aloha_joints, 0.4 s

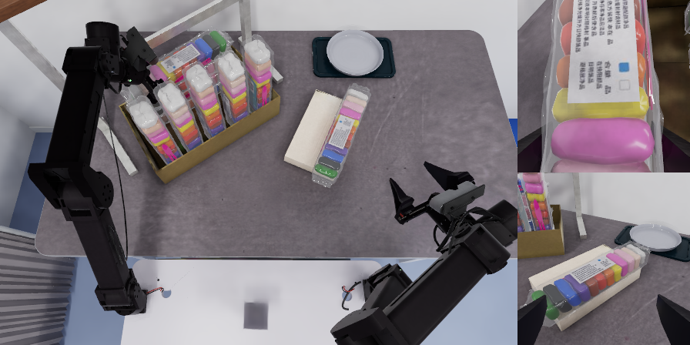R joints -56 49 37 -45 -72 -55, 231 -349 220, 89 37 -28, 39 -92 0, 87. L joints 0 127 127 -57 23 50, 548 229 178, 46 -39 -80, -79 -58 -18, 71. Camera 10 -20 868, 35 0 -94, -4 -100 -1
[0.005, 2.209, 2.211, -0.999, 0.404, 0.871, 0.81, -0.974, 0.854, 0.652, -0.777, -1.265, -0.955, 0.99]

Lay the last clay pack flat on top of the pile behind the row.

[0.008, 2.207, 2.214, -0.989, 0.452, 0.873, 0.85, -0.974, 0.854, 0.652, -0.777, -1.265, -0.955, 1.00]
